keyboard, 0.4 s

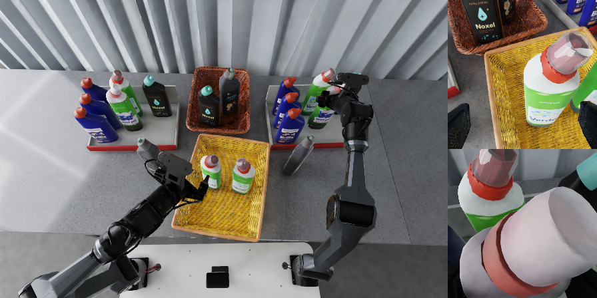R 380 703 539, 10 65 76, 99 3 -15, 66. L -89 678 253, 31 64 71, 90 4 -43, 91. Camera 926, 1 90 44, 100 -1 0

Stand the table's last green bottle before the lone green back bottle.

R> f2 x41 L> d15 f6 w5 i1 e1 l2 x1
